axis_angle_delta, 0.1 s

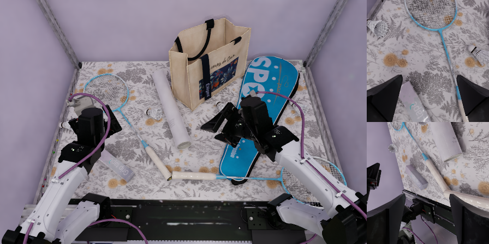R 244 -79 218, 55 60 -59, -17 -61 -78, 68. L 280 311 194, 82 28 -49, 39 -91 12, 83. Camera -176 -14 975, 51 4 -86, 2 -100 -3

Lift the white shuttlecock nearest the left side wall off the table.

right position: 1.4 3.0 2.3; rotation: 0.91 0.41 0.00 14.3; gripper: 6.5
left position: 2.8 3.8 -0.6; rotation: -0.04 -0.09 1.00 14.5
